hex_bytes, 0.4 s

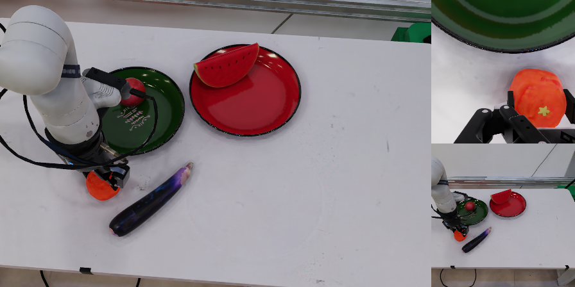R -217 785 337, 0 100 0, 92 0 -40, 56. Camera 813, 0 88 47, 100 0 0

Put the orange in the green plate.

7FA7FE785800800800D45
